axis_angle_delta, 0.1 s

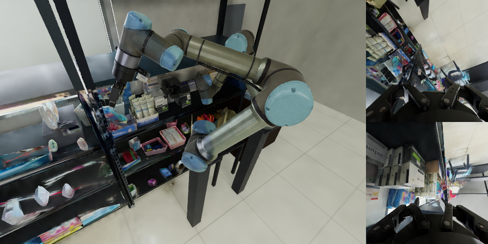R 442 265 180, 37 89 -26, -92 38 0, 64. L 155 621 409, 24 38 -89, -85 53 0, 88. Camera -482 711 785, 65 -42 -64, -54 -84 1

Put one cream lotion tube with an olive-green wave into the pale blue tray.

right position: -1.5 2.8 -0.4; rotation: 0.35 -0.27 0.90 3.5; gripper: 6.4
left position: 0.0 0.0 0.0; rotation: 0.10 0.21 0.97 0.1
